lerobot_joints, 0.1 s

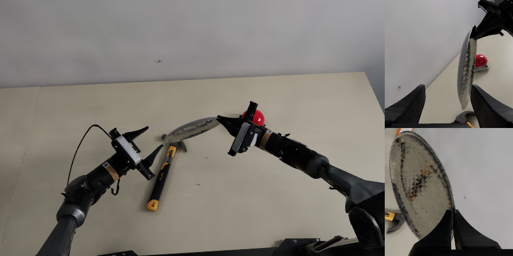R joints 13 92 -45 -50 -42 -3, 372 -49 256, 62 77 -17, 68 -41 61, 2. L joints 2 75 -29 70 -52 -23, 313 154 268, 69 -70 -18, -70 -58 -41, 57. Camera -36 60 956, 48 -3 -88, -6 -100 0
{"right_j1.pos": 12.6, "right_j2.pos": 91.6, "right_j3.pos": -44.9, "right_j4.pos": -50.0, "right_j5.pos": -42.3, "right_j6.pos": -3.1, "right_grip.pos": 2, "left_j1.pos": 2.4, "left_j2.pos": 74.8, "left_j3.pos": -29.0, "left_j4.pos": 70.3, "left_j5.pos": -52.1, "left_j6.pos": -23.4, "left_grip.pos": 57}

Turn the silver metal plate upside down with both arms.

{"right_j1.pos": 12.4, "right_j2.pos": 90.0, "right_j3.pos": -46.3, "right_j4.pos": -49.3, "right_j5.pos": -42.6, "right_j6.pos": -3.2, "right_grip.pos": 0, "left_j1.pos": 2.8, "left_j2.pos": 75.4, "left_j3.pos": -30.1, "left_j4.pos": 71.9, "left_j5.pos": -53.1, "left_j6.pos": -24.8, "left_grip.pos": 57}
